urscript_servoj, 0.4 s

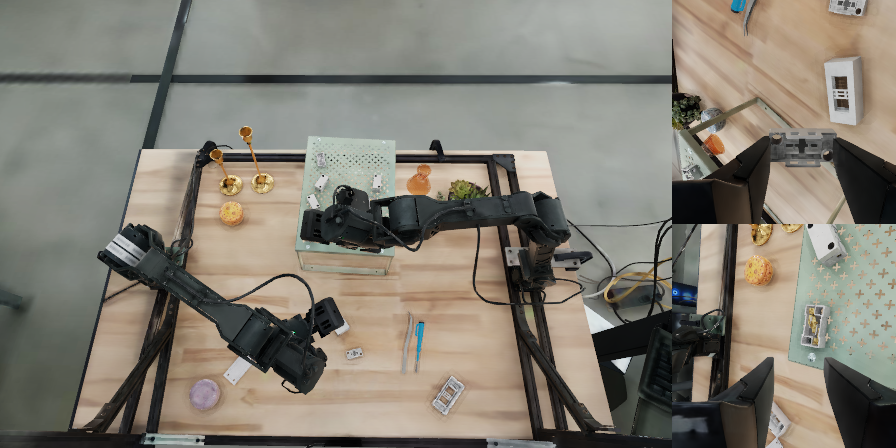R joints 3 111 104 -45 20 88, 34 47 230, 32 60 -73, 8 -79 -61, 28. L joints -32 111 91 -54 -37 39, -137 50 159, 39 -51 -76, -27 73 -63, 35. Camera -310 10 1022, 42 1 -91, 1 -100 -1
servoj([0.0566, 1.9382, 1.8073, -0.7821, 0.3578, 1.5287]) # right
rq_move(166) # right
servoj([-0.5664, 1.9381, 1.5921, -0.9510, -0.6371, 0.6824]) # left
rq_move(143) # left

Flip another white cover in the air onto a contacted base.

servoj([0.0428, 1.8306, 1.6364, -0.6299, 0.1754, 1.7359]) # right
rq_move(168) # right
servoj([-0.6009, 1.8525, 1.4416, -0.7947, -0.8397, 0.7759]) # left
rq_move(255) # left
